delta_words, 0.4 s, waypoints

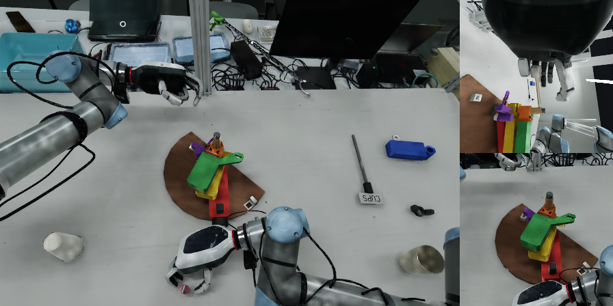R -79 804 39, -22 49 -84, -97 0 25, 45, tips -29 106 194, -30 165 194, -52 159 185, -19 106 114, -62 116 85. L -96 574 522, 60 -46 -65, -79 -28 -54, 56, tips -66 -95 181, -64 -169 184, -84 -159 173, -37 -102 119, -79 -117 77. Camera 844, 4 86 50, 100 -5 0

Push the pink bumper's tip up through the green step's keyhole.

R down 3 near 3 tipaway 1 close 15t500506497i500493497m500500500r500500500 L right 0 tipaway 0 open 5t500500500i500500500r500500500
